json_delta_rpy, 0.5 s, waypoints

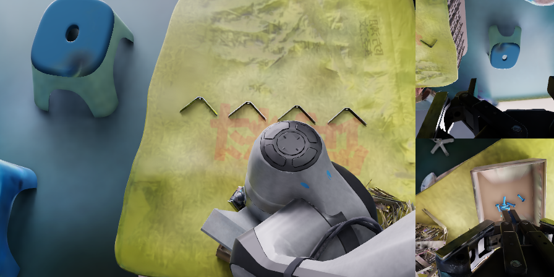R 317 -74 78, 0 0 -100, 51 86 0, 6. L 349 361 394, 48 -1 -88, 1 100 -1, 88. Camera 70 3 950, 43 3 -90, 7 -100 0

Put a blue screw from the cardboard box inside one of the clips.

{"right": {"position": {"x": 176.9, "y": 84.0, "z": -3.3}, "rotation": {"roll": -0.1, "pitch": 0.1, "yaw": -9.6}, "grip": 0.00}}
